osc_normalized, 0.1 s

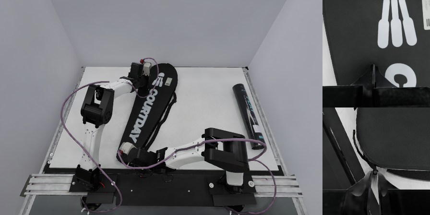R 86 119 17, 29 63 -72, 92 -38 3, 7. L 557 92 47, 69 -34 -64, -37 -92 8, 0. Camera -163 -7 854, 57 1 -82, 1 -100 -1

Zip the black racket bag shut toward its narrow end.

[0.000, 0.000, 0.000, 0.000, 0.000, 0.000, 1.00, 0.000, 0.000, 0.000, 0.000, 0.000, 0.000, 1.00]
